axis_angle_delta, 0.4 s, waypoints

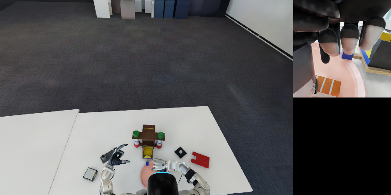R 228 -39 41, 10 -2 -99, -20 -98 0, 35, tips -14 -74 126, -14 -121 125, -1 -82 78, 13 -84 73, 29 -89 66. L 246 146 260, 15 -96 24, 96 20 20, 74, tips 12 42 135, 11 137 134, 20 80 82, 32 83 75, 44 86 63. Camera -127 66 1125, 68 -3 -73, -1 -100 3

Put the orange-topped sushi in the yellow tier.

right position: 0.3 -0.3 -2.7; rotation: -1.00 0.09 -0.02 0.6; gripper: 3.4; middle: 0.0 0.0 0.0
left position: 0.0 0.0 0.0; rotation: -0.10 0.52 0.85 0.1; gripper: 7.7; thumb: 0.0 0.1 0.0; index: 0.0 -0.1 0.0; ring: 0.0 0.0 0.0
